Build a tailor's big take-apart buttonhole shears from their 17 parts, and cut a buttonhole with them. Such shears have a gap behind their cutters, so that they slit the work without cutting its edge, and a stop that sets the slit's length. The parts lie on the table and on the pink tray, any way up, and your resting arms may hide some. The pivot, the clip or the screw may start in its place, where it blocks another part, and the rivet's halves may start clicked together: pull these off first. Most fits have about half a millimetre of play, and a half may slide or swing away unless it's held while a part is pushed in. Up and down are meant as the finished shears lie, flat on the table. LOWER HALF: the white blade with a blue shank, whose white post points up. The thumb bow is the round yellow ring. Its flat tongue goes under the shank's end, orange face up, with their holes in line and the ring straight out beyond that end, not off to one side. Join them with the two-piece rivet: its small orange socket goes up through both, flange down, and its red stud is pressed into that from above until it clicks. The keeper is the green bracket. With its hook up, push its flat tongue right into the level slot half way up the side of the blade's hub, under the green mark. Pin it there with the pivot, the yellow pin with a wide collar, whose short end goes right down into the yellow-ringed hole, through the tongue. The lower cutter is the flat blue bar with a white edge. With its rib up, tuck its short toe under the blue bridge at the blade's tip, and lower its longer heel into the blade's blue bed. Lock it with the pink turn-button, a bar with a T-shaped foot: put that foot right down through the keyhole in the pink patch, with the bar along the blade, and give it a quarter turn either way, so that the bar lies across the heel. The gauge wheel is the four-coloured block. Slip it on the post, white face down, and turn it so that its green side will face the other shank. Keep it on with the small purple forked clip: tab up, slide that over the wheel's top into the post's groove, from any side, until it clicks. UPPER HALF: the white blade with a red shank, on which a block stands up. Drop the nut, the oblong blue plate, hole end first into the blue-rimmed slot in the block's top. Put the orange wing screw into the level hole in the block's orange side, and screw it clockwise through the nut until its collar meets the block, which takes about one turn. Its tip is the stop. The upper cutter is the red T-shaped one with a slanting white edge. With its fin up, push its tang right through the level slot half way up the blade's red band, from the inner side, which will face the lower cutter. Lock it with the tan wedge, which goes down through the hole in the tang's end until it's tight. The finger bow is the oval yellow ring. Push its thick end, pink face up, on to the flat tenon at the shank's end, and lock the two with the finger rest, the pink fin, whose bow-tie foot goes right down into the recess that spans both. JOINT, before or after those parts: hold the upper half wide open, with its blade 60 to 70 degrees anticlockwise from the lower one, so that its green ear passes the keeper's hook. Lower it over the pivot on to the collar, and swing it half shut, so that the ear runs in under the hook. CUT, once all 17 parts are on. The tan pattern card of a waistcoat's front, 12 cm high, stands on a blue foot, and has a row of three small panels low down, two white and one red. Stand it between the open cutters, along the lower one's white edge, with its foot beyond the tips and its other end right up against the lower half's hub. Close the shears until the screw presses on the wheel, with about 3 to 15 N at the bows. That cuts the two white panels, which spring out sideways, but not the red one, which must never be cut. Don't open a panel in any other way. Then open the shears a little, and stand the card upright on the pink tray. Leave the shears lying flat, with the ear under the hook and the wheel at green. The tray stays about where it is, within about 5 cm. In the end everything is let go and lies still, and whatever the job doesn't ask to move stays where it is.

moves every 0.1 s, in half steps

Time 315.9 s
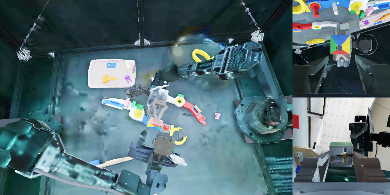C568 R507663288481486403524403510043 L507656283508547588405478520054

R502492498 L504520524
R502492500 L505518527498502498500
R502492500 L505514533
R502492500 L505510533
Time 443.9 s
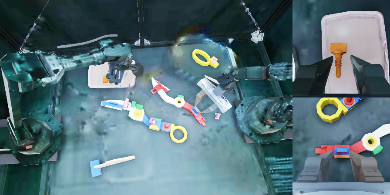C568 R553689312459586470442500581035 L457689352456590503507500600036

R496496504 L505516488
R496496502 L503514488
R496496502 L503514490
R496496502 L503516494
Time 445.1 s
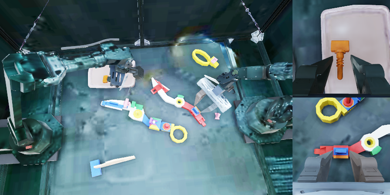C568 R553688312458586471442499581035 L458694351458591504507499600036

L501506494
L501508494
L501506494
L501508494
L501506494
L503506494
L501506494
L503506494
L501506492
L501508492
L501508492500500500469
L501506494500498500469
L503506492500498500482
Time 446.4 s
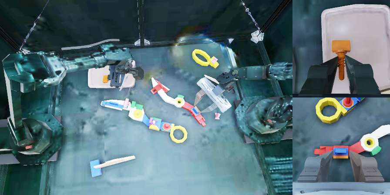C568 R553688312458586471442500581035 L458694351458591504507499600013

L501504494500498500493
L500504496500498500493
L500504496500498500493
L500504496
L500504496
L500504496
L500504496
L500504496
L500504496
L501504494
L500504496
L501504494
L500504496
L500504496
L500504496
L500504496
R498476500502498502500 L500476496498494498490
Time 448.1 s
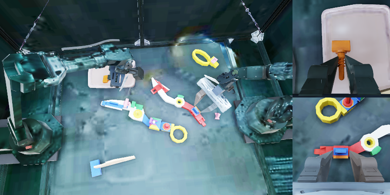C568 R553688312458586471442499581035 L458694351457590503507499600013

R498452498504494502500 L501450494498490498490
R484434502526460505500 L502428484489452491490
R471428507545428509500 L509414473482416482490
R459434510557406508500 L515420473472390483490
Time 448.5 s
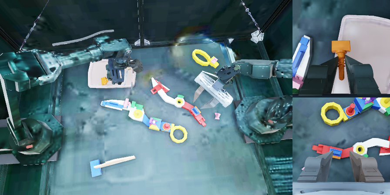C568 R549677314462589475423485561035 L458685346463591482474508596013

R454440513561400508500 L522428478465384484490
R452446515562398506500 L536434482459386490490
R450448515562398506500 L544440482454390493490
R450450517564396505494 L554444487446394500490
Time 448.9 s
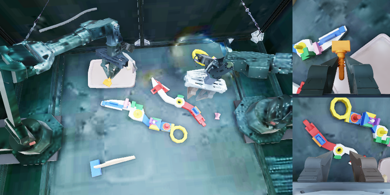C568 R542668317470595487405469495035 L464674342492583444418527551013

R448450517564398503494 L561448494441398502490
R446450519566398501500 L568450499435404505490
R444450518566398499500 L574450504431408507490
R442448520569400497500 L584450507423416506490
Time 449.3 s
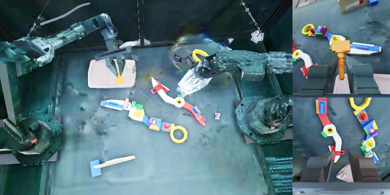C568 R533659320472596507431485429030 L476666341529557423405527484013

R442448520569402497500 L589448511419422506490
R442450520571404495500 L599454512415430503490
R442450520571406493500 L605456513415438501490
R437448522575408492500 L594468504434456499490
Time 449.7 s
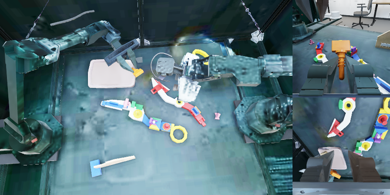C568 R525653324467591525479518404030 L490660343557524422419505442013

R435448524577408492500 L581478492452470497490
R433456521577414490500 L552488487474486497490
R433460523577420490500 L525492494488494499490
R441478524561440490500 L506494503494496499490
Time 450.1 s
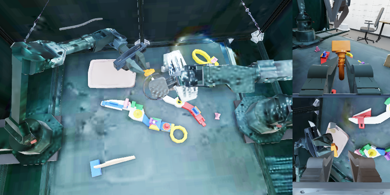C568 R515646329456579543532559426030 L500658341566510425425494434013

R449494525545458495500 L501496506
R468498517524478498500 L499496506
R485496509512490501500 L499496506
R496498502 L501496506
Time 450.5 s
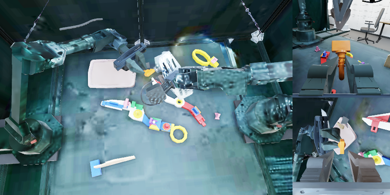C568 R508645332449571548547570446030 L500658341566509426426493433013

R496498502 L501496506
L499494506
L499496506
L499494506
L499496506
L499494506
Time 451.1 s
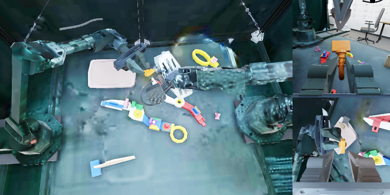C568 R508645332449571548547570446030 L500658341566509426426493433013

L499494506
L499494506
L499494506
L499494506
L499496506
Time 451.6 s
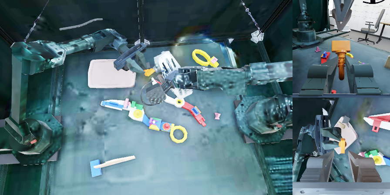C568 R508645332448571548547571447030 L500658341567509426426493433013

L499498506
hold
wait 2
R491514507496500500500
R485526512
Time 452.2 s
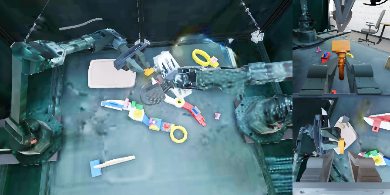C568 R507646333449571548547570446030 L500658341567508426427492432013

R485524511
R485518509498498500500
R485514509
R487514511
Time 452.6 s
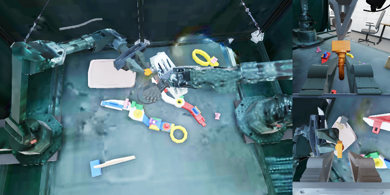C568 R505651335449572547548569445030 L500658341567508426427492432013

R489508509
R487504505
R487504505
R485504507
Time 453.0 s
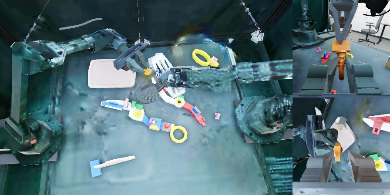C568 R504653336450573546548568445030 L500658341567508426427492432013

R485502509
R487496505
R492492503
R492488499
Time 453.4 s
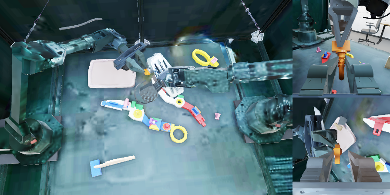C568 R503655337450573546549568446030 L500658342567508426427492432013

R494488501
R494488501
R494490499
R494488499
R494490499
R494488499
R494488499
R494488499
R494488499
R494488499
R494488499
R494490499
R494488499
R492484499497502506500
R488480499495502508500
R490482499497502508500
R492486499
R496490500500500502500
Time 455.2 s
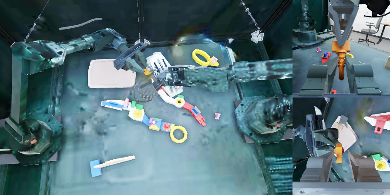C568 R502654337449572546547569444030 L500658342567508426427492432013

R500496500
R500494500
R498494500
R498494498
R498494500
R498494498
R500492500
R498494500
R498494498
R498494498
R498492498
R500496500
R498494500
R500494500
R498494498
R498494500
R498492500
R498492498
R498492498500500500471
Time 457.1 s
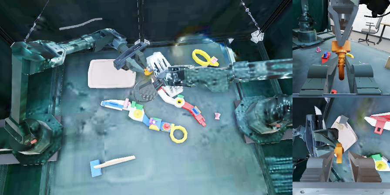C568 R502654337449573546547569444030 L500658342567508426427492432013

R498492500500500500471
R498492498500500500484
R498494498500500500491
R498494498500500500491
R498494498500500500491
R498494498
R498494498
R498496498
R498496498
R498496498
R498496498
R498494498
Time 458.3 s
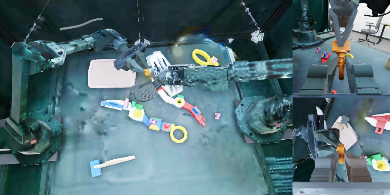C568 R502654338449572546547569445010 L500658341567508426427492433013

R498494498
hold
R498496498
R498496498
R498496498
R498496498
R498496498
R498496498
R498496498
R498496498
R498496498
R498496498
R498496498
R498496498
R498496498
R498496498
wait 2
R498496498
R522498480496500498491
R544500460491500493491
R576502427483502486491
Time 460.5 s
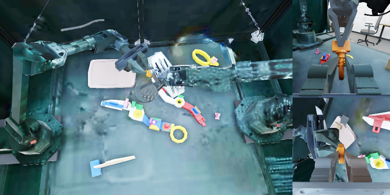C568 R504653335450574544548567442010 L503657338566507425425493434013

R599504402476502479491 L491502509
R609508380473500471491 L477508530
R616512367469500465491 L460512554502490504490
R500500500500500500490 L500500500500500500490
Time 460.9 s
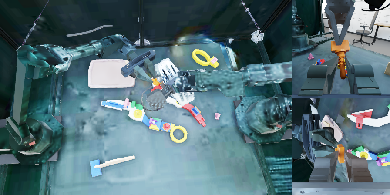C568 R511652326456581538552558437012 L508656330561506421422493438014

R500500500500500500489 L500500500
R490502515502500502489 L484494514
R495504508 L489496507
R498506504 L491498505
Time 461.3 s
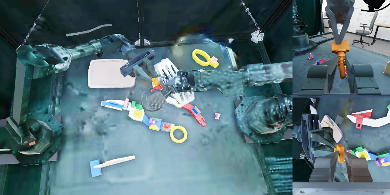C568 R511652326456581539552558438012 L507656331562506421422493438013

R500504502 L494498503
R500504500 L494496503
R500504500 L494496503
R500504500498500500518 L494496503
R500504500498500500518 L494496503
R500504502500500500514 L496496502
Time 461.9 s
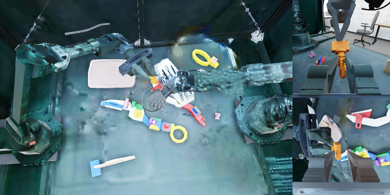C568 R511652326456581538552558437026 L505657333563507422423492437013

R500504504 L503492488
R500504504 L508490481
R500504502 L508490481
R502504502 L510490479
R502504502 L510490479
R500504502 L510490479
R502504502 L510490481
R502504502 L510490481
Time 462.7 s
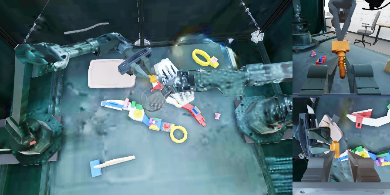C568 R511652326456581538552558438028 L505657334563507423423492436013

R500504502 L508490483
R500504502 L508492483
R502504502 L508492485
R502504502 L508492485
R502504502 L508492485
R502504502 L508492485
